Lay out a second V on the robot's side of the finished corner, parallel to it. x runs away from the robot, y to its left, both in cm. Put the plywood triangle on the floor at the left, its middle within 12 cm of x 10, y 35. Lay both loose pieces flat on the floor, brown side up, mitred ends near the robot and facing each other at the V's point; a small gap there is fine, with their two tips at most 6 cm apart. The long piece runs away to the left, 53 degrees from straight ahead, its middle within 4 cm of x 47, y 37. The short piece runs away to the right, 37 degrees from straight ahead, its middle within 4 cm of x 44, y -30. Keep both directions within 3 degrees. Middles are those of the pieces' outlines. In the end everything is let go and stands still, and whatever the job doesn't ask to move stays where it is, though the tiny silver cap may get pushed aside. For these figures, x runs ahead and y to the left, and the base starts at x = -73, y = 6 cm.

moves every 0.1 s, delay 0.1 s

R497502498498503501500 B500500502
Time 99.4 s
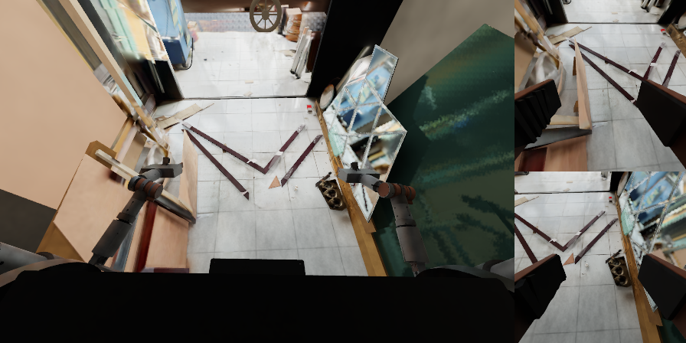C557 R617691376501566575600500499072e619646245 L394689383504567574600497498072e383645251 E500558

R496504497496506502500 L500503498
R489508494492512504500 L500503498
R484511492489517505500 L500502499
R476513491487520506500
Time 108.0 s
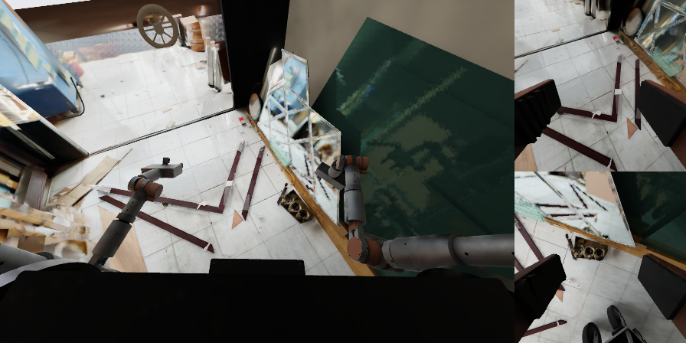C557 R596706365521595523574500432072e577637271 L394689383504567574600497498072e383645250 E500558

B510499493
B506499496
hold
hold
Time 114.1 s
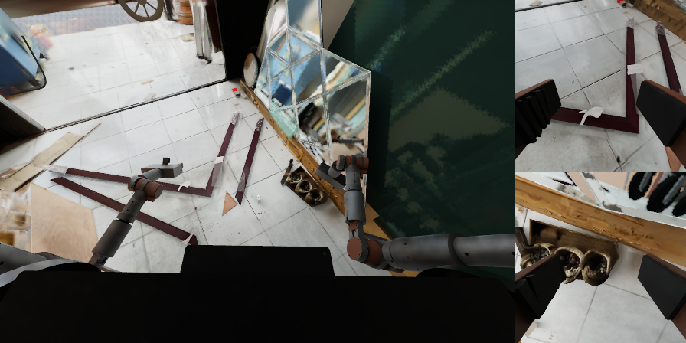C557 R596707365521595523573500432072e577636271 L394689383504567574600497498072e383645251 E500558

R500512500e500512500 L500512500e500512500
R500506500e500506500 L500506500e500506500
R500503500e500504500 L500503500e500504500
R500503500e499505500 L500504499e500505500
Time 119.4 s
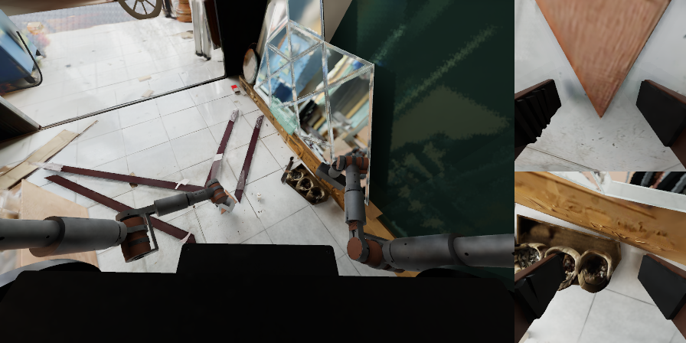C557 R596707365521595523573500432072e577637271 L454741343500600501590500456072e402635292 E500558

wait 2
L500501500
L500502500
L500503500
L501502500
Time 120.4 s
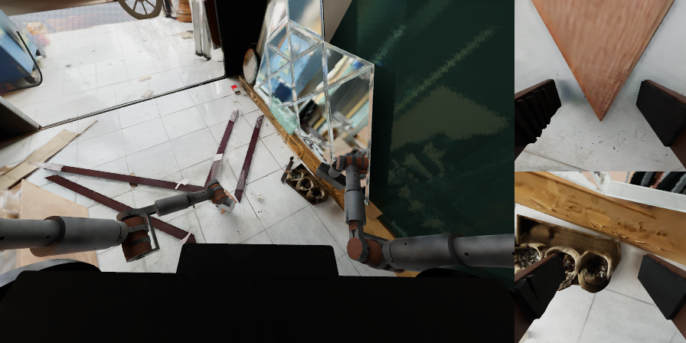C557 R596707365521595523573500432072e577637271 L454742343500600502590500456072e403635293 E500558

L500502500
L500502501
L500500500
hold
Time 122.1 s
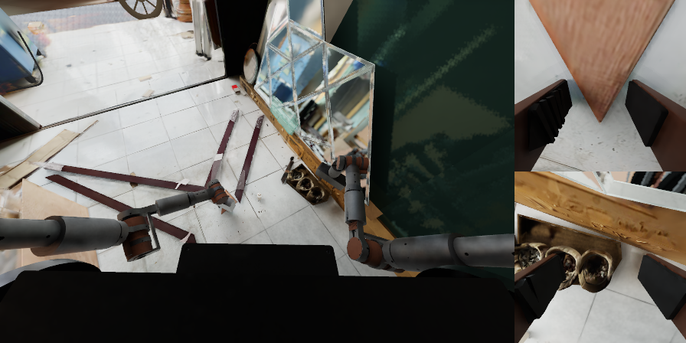C557 R596707365521595523573500432072e577637271 L455742343501600502590500456048e404635293 E500558

L500501500500500500492
L500500500500500500492
L500500500500500500495
L500501500500500500495
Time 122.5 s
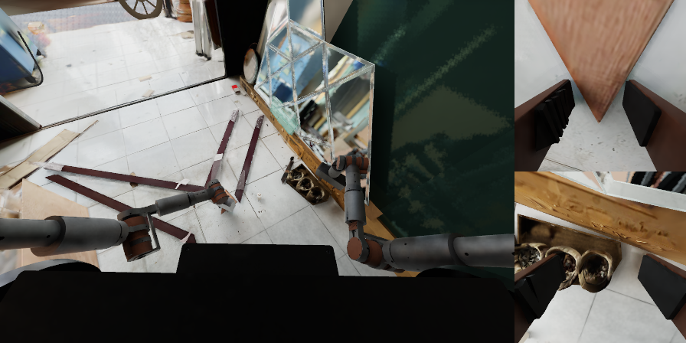C557 R596707365521595523573500432072e577637271 L455742343501600502590500456045e404635293 E500558

L500496500500500500506
L500490500
L500479500
L500469500
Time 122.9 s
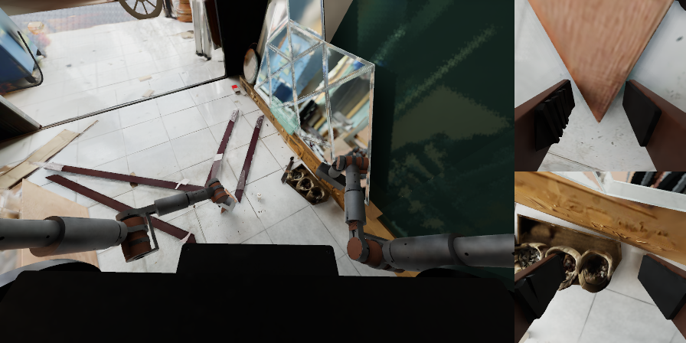C557 R596707365521595523573500432072e577637271 L455737343501600501590500456045e401636292 E500558

L500474501
L500482501
L499491500
L500498500
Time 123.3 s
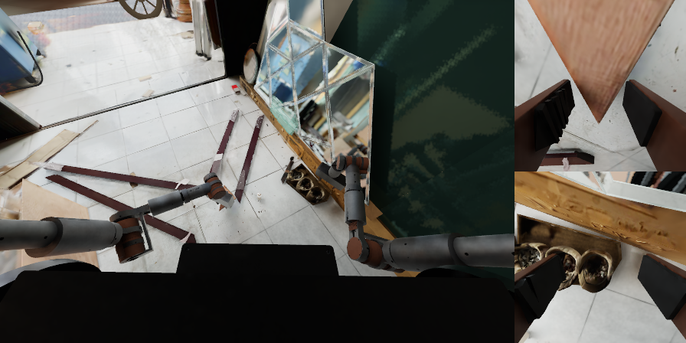C557 R596707365521595523573500432072e577637271 L455728344501600502590500456046e398636292 E500558

hold
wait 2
L493499495500496500500
L487498491500492500500
L473498480500485500500
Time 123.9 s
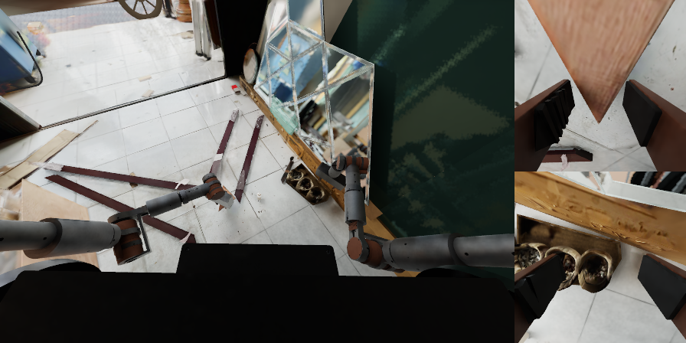C557 R596707365521595523573500432072e577637271 L452727342501600502592500461046e393638287 E500558

L462496472500478500500
L455496466500475500500
L453495464500474500500
L451495462499473500500
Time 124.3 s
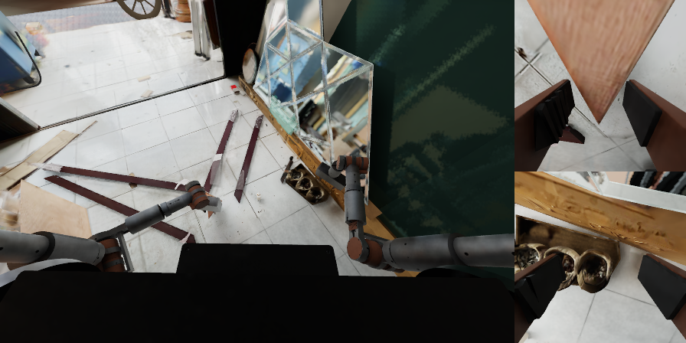C557 R596707365521595523573500432072e577637271 L434724329500600502600500497046e381642271 E500558

L451495462499473500500
L452496462500473500500
L452497462500473500500
L453502461499473500500
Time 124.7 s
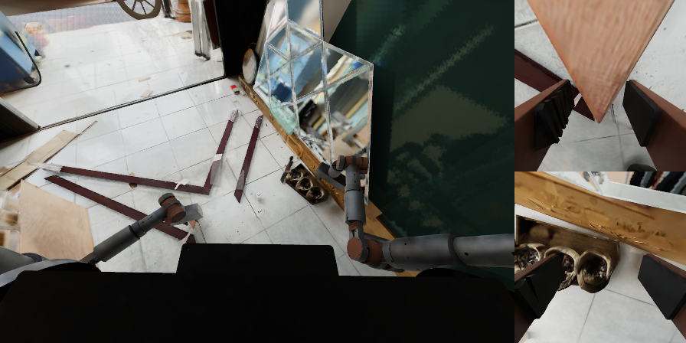C557 R596707365521595523573500432072e577637271 L416722316500600502595499532046e371644252 E500558

L453505459499473500500
L454507458499473500500
L454508458500473501500
L454508458500473501500
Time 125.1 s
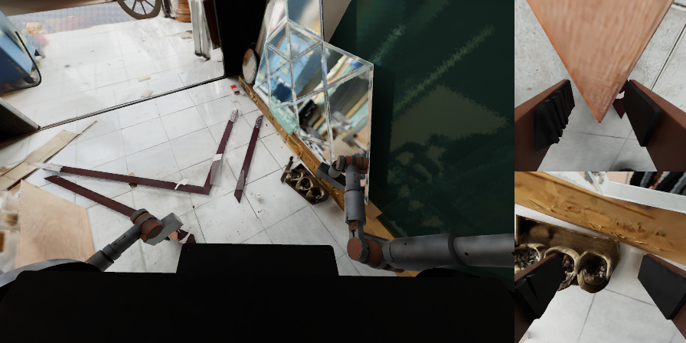C557 R596707365521595523573500432072e577637271 L394724299499600502570499571046e365639227 E500558

L454508457499473500500
L456512460499475500500
L459517463499477500500
L470524474499484500500
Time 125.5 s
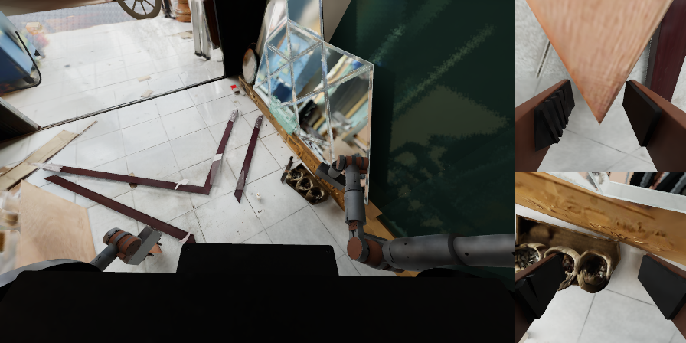C557 R596707365521595523573500432072e577637271 L375729283499600502539499592046e365633211 E500558

L480529483500491501500
L491524492500496500500
L497518496
L499511500
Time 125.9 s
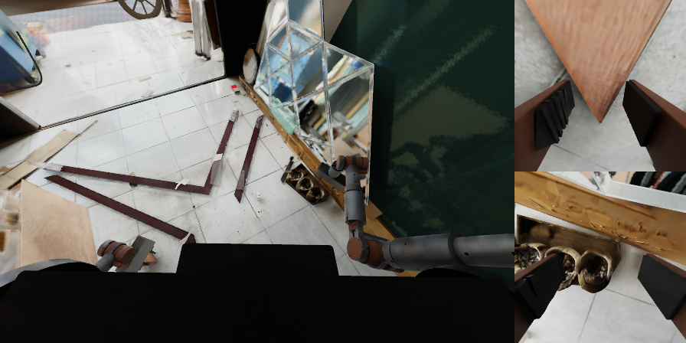C557 R596707365521595523573500432072e577637271 L370739279499600501531499595046e366632207 E500558

L500506500
L500502501
hold
hold
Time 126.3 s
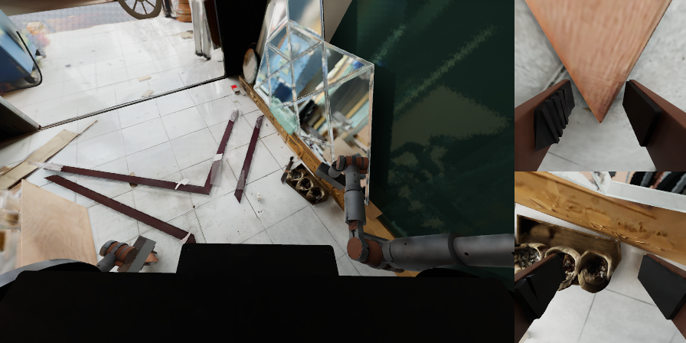C557 R596707365521595523573500432072e577637271 L370740279499600501531500595046e366633208 E500558

hold
L500501500500501500527
L500501500500501500527
L500500500500500500510
hold
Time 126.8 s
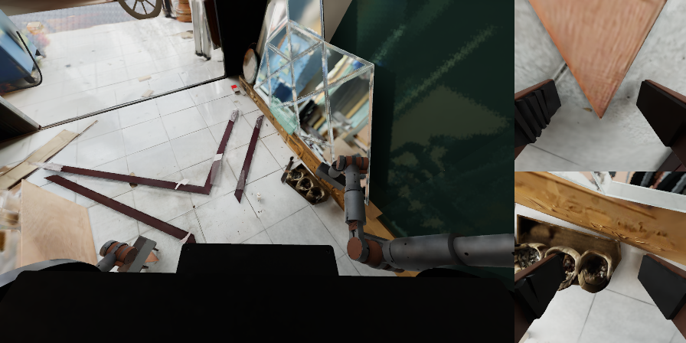C557 R596707365521595523573500432072e577637271 L370740279499600501532500595072e366633208 E500558

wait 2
L500493500
L499485501
L490477510501500502500
L481472519501501503500
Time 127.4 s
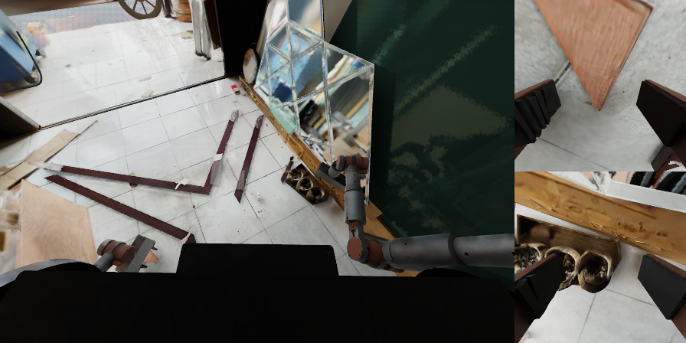C557 R596707365521595523573500432072e577637271 L369735280498600501532500595072e364632209 E500558

L469478532501501504500
L460486543502501505500
L456490548503502506500
L454491547503502506500
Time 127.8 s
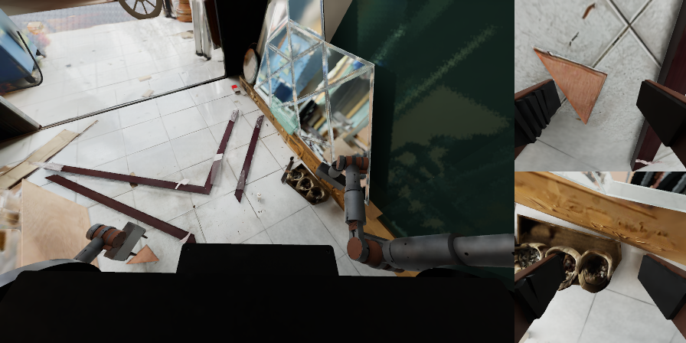C557 R596707365521595523573500432072e577637271 L354727296491600504534500594072e357633219 E500558

L454490547502502506500
L455490547502501506500
L455490548503501506500
L454490547502502505500
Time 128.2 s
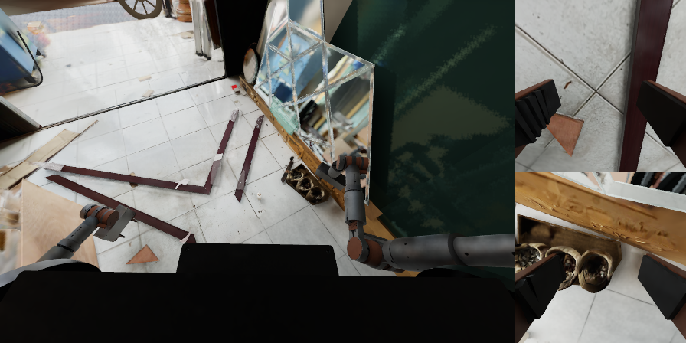C557 R596707365521595523573500432072e577637271 L335724316483598507536500593072e348633235 E500558

L455490547502502505500
L455490548503501506500
L457491545502501506500
L459490543502501505500
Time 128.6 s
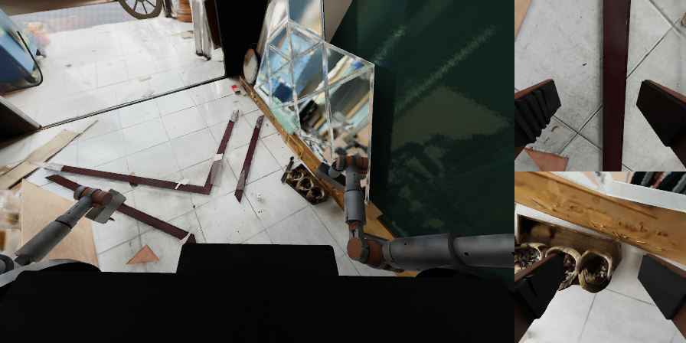C557 R596707365521595523573500432072e577637271 L316720335475596510538500593072e343630251 E500558

L471492531502501504500
L482495520
L492499509
L498499503
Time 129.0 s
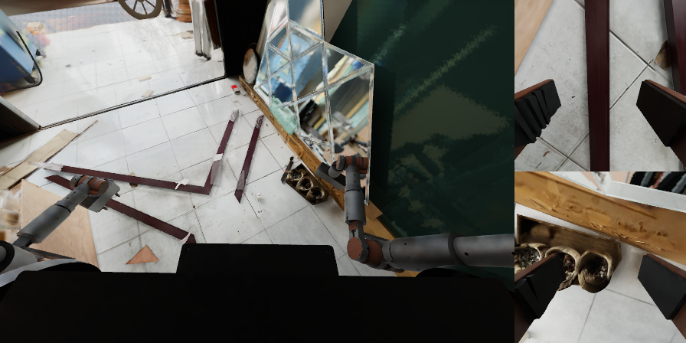C557 R596707365521595523573500432072e577637271 L307717345472595512539500592072e340628261 E500558

hold
hold
L504508498
L508515495
L514529490
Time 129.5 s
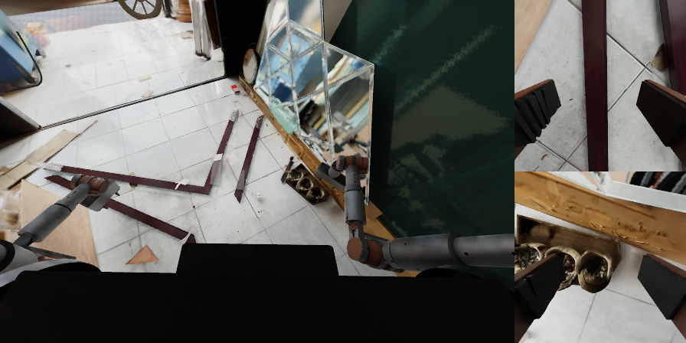C557 R596707365521595523573500432072e577637271 L309720344472595513539499592072e342629261 E500558

L517540488500499500500
L513539491
L507532496
L503522499
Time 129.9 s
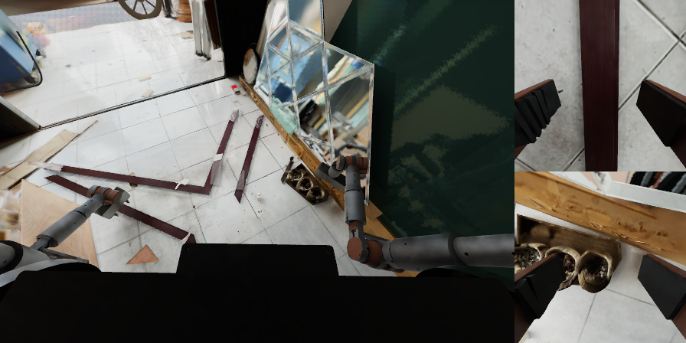C557 R596707365521595523573500432072e577637271 L313736340472595512538499592072e348632262 E500558

L501514500
L501509501
L500506500
L500503500500499500460
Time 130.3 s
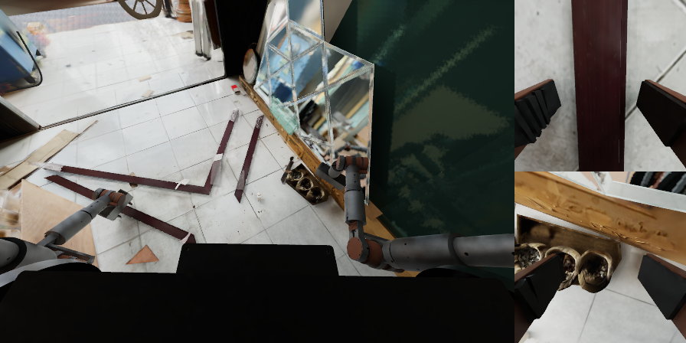C557 R596707365521595523573500432072e577637271 L313740340471595512538500592072e349633264 E500558

L500501500500499500460
L500500500500500500460
L500500500500500500460
L500500500500500500460
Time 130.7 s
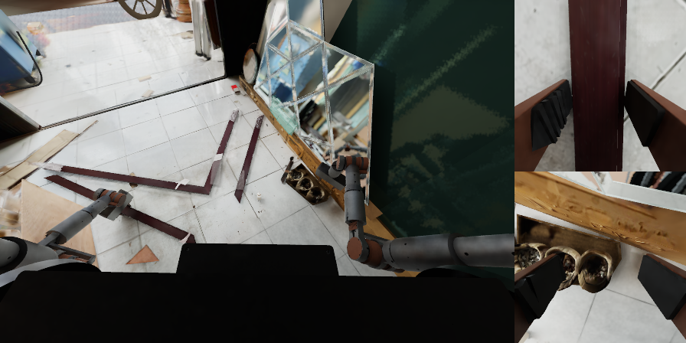C557 R596707365521595523573500432072e577637271 L313740341471595512538499593048e350633265 E500558

L500501500500500500460
L500496500
L500491500
L500484500
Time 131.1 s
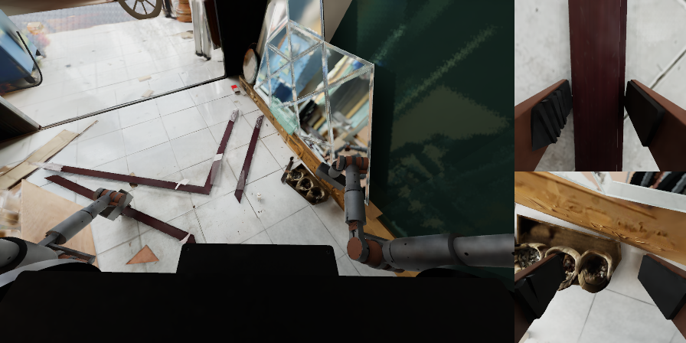C557 R596707365521595523573500432072e577637271 L314739340472595512538500593048e349633264 E500558

L500479500
L500482501
L500488501
L499494500
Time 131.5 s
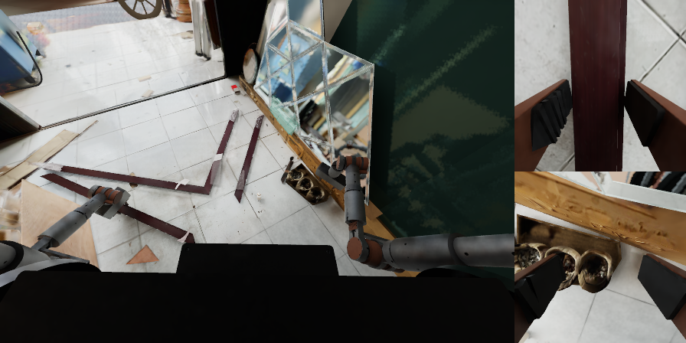C557 R596707365521595523573500432072e577637271 L314731340472595512537500593048e347632261 E500558

hold
hold
hold
hold
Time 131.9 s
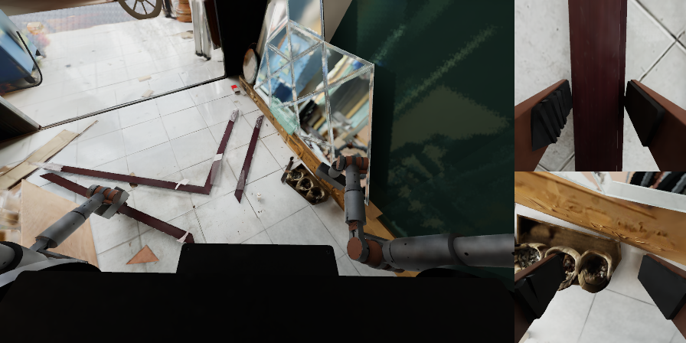C557 R596707365521595523573500432072e577637271 L314731340472595512537500593048e348632261 E500558

hold
L504500505500499500490
L508501509500498500490
L516500518500494500490
L522500525500492500490
L527501531501491500490
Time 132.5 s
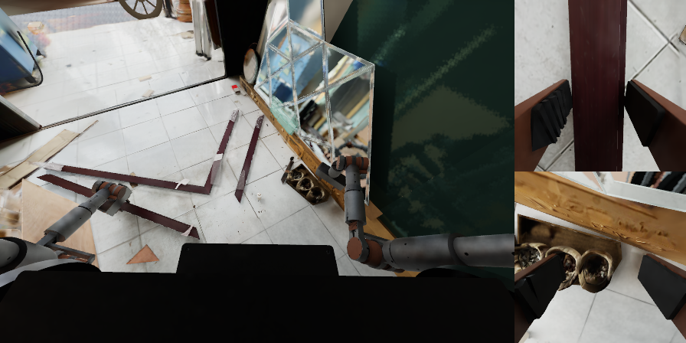C557 R596707365521595523573500432072e577637271 L319731346470595509529500596048e352633268 E500558

L528502532500492500490
L524506527500493500490
L519510522501495500490
L511513513500497500490
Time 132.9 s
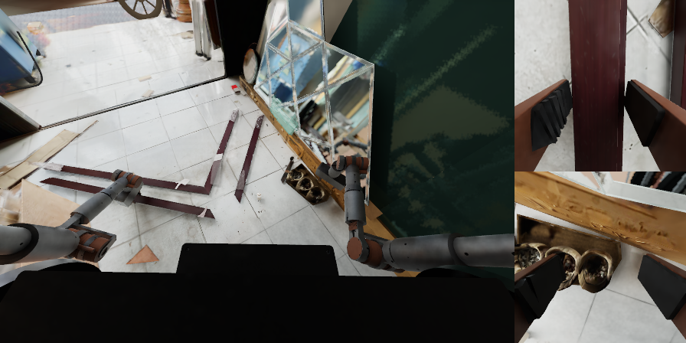C557 R596707365521595523573500432072e577637271 L329734357469595506520500598048e361633280 E500558

L507515507500498499490
L503512503
L501510501
L500507500
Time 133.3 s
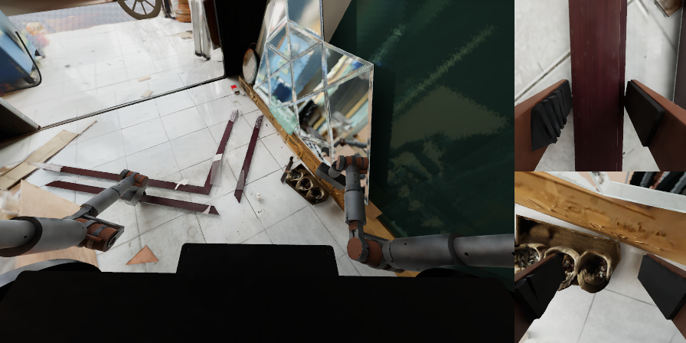C557 R596707365521595523573500432072e577637271 L331738358470595506518500598048e364632286 E500558

L500504500
L500502500
hold
hold
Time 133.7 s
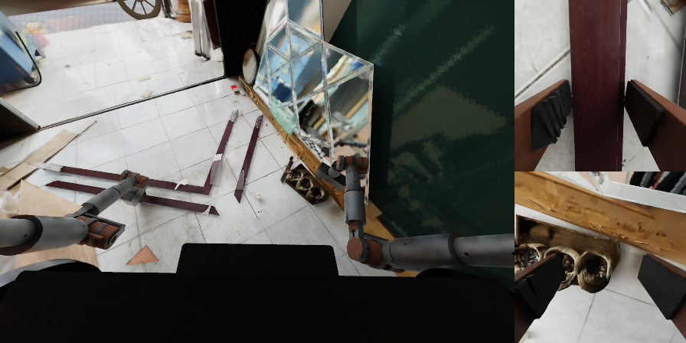C557 R596707365521595523573500432072e577637271 L330740358470595506518500598048e364632287 E500558

hold
L501501500500500500521
L500501500500500500521
L500501500500500500514
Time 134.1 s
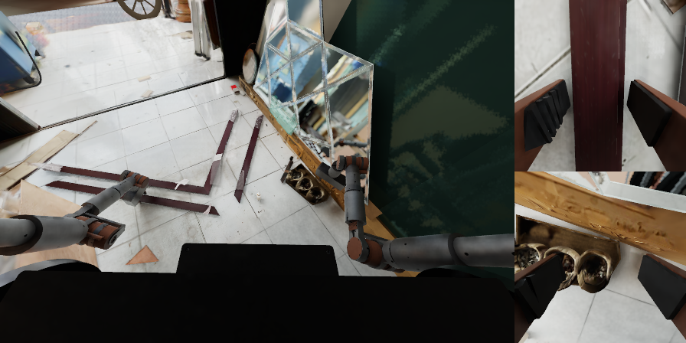C557 R596707365521595523573500432072e577637271 L330739359470595506518500598069e364632287 E500558

hold
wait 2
L500496500
L500492500
L503482501
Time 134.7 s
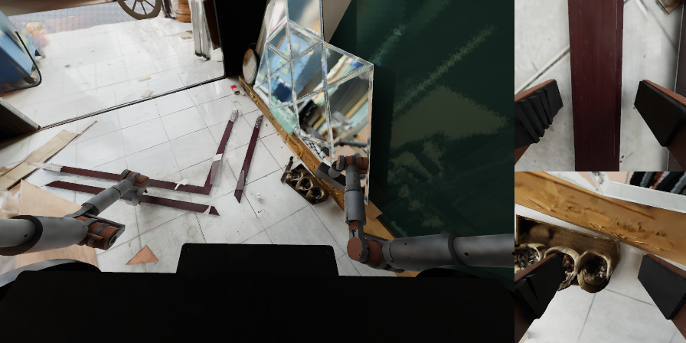C557 R596707365521595523573500432072e577637271 L331738359470595506518500598069e364633286 E500558

L506473501
L518469502
L530467504
L543471507
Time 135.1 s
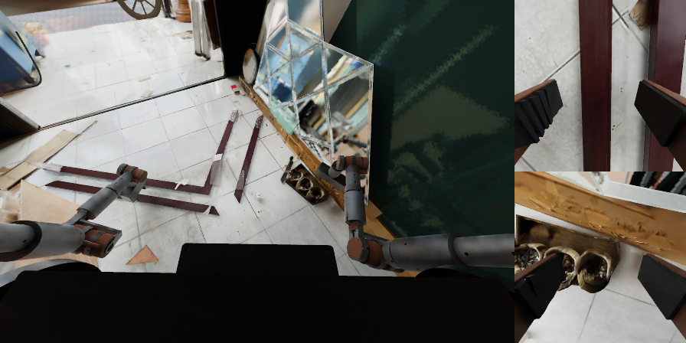C557 R596707365521595523573500432072e577637271 L338724359469595505518500598069e365635281 E500558

L550477508
L556483508
L559487509
L560489510
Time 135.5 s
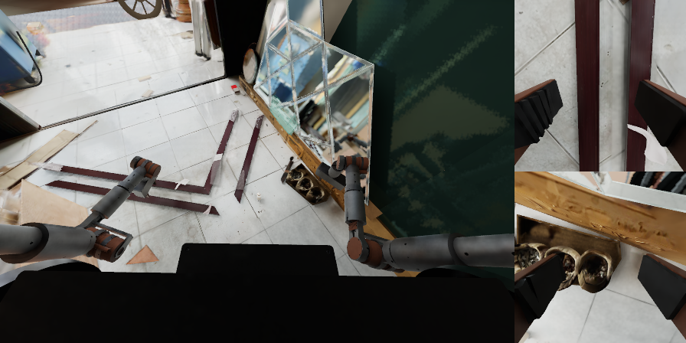C557 R596707365521595523573500432072e577637271 L360716362469595505517500598069e374638281 E500558

L560488510
L560488509
L560488509
L557489509
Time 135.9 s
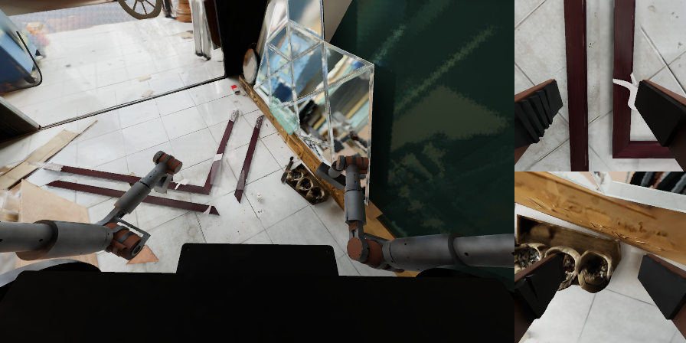C557 R596707365521595523573500432072e577637271 L385711365469595506517500598069e388638286 E500558

L552490509
L537493506
L524495504
L511498502
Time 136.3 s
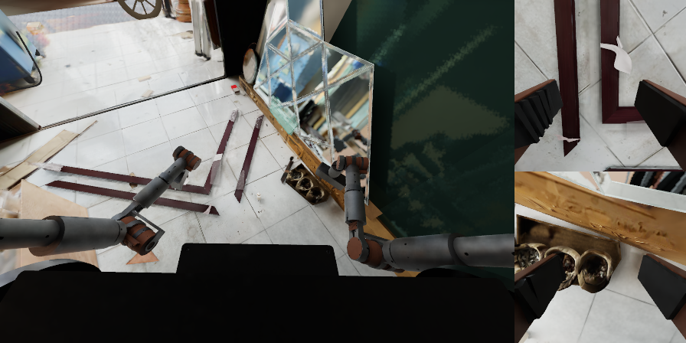C557 R596707365521595523573500432072e577637271 L402708367470595506518500598069e398637289 E500558

L503500500
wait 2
B504500506
B507501512
B510502516
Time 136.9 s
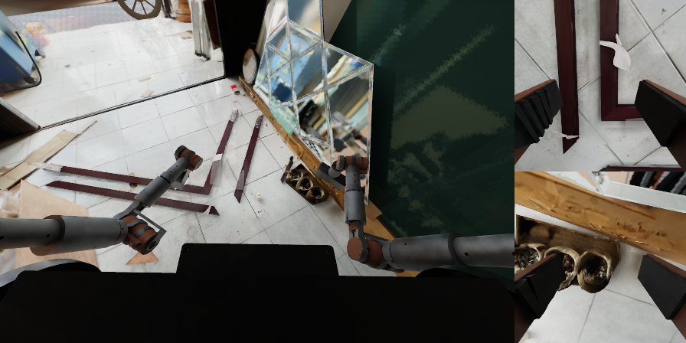C557 R596707365521595523573500432072e577637271 L402708367470595506518499598069e399636290 E500558

B512502520
B513502521
B513502521
B514502522
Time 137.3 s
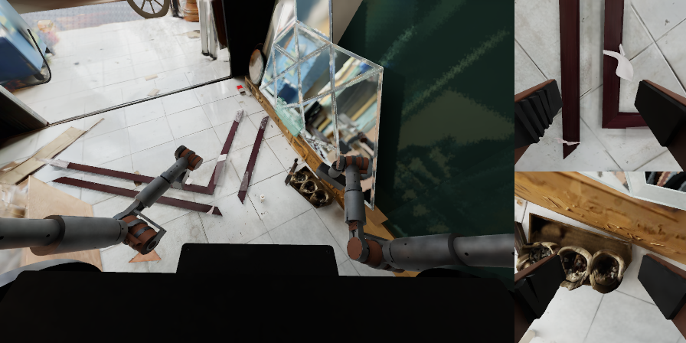C557 R596707365521595523573500432072e577637271 L402708367470595506518499598069e399636290 E500558

B514501522
B514501522
B513501522
B513502522
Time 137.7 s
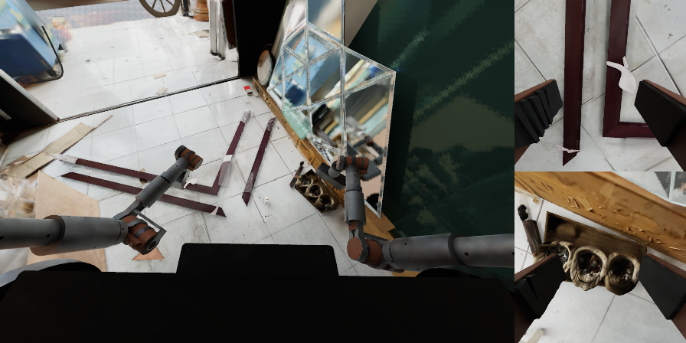C557 R596707365521595523573500432072e577637271 L402708367470595506518499598069e399636290 E500558

B513502522
B513502522
B514502522
B513502522
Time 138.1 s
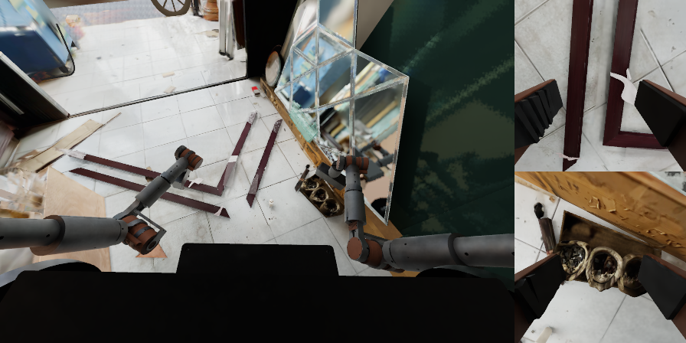C557 R596707365521595523573500432072e577637271 L402708367470595506518499598069e399636290 E500558

B513502522
B513502522
B513501522
B513501522
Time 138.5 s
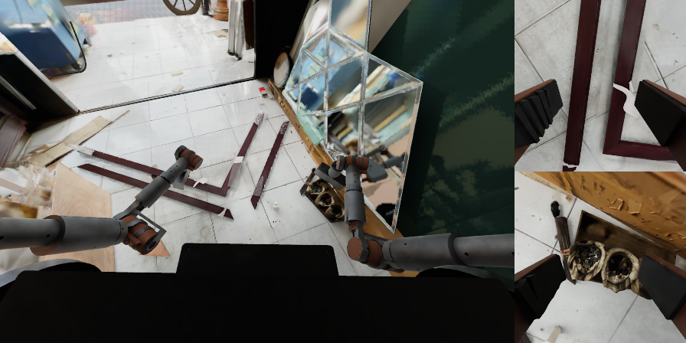C557 R596707365521595523573500432072e577637271 L402708367470595506518499598069e399636290 E500558

B513501521
B513502521
B513502522
B514502522
